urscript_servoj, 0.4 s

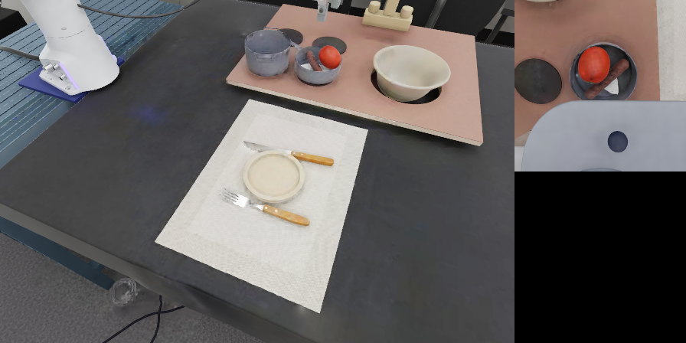R joints 20 23 -2 -106 1 128 73, 603 202 204, 0 1 -100, -18 -98 -1, 61. Camera 713 -467 499, -24 54 -81, 92 38 -1
servoj([0.3498, 0.3946, -0.0318, -1.8519, 0.0188, 2.2396, 1.2693])
rq_move(62)

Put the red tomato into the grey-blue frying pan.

servoj([0.3539, 0.3200, -0.0337, -1.9549, 0.0089, 2.2667, 1.2749])
rq_move(61)
